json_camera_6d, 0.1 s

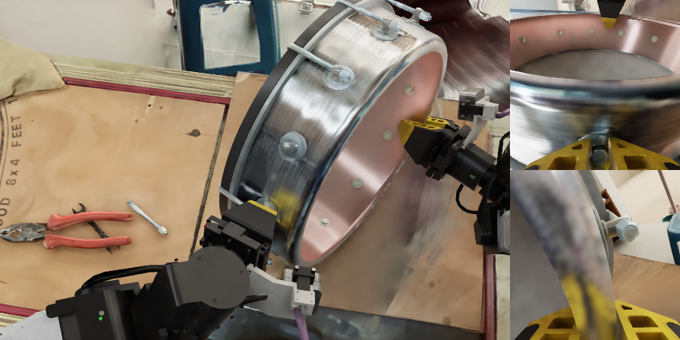R 233 -67 929, -74 -56 36, 59 -29 76, 15. L 12 56 690, 49 -52 69, -12 75 65, 11. Camera 888, -3 -49 -87
{"right": {"position": [0.233, -0.067, 0.929], "rotation": [0.321, -0.774, -0.546, 0.588, -0.289, 0.755], "gripper": 0.015}, "left": {"position": [0.012, 0.056, 0.690], "rotation": [0.862, 0.404, -0.308, -0.118, 0.749, 0.651], "gripper": 0.011}}

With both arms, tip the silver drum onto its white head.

{"right": {"position": [0.233, -0.071, 0.922], "rotation": [0.317, -0.773, -0.550, 0.590, -0.293, 0.752], "gripper": 0.000}, "left": {"position": [0.011, 0.053, 0.684], "rotation": [0.862, 0.406, -0.304, -0.123, 0.749, 0.651], "gripper": 0.000}}
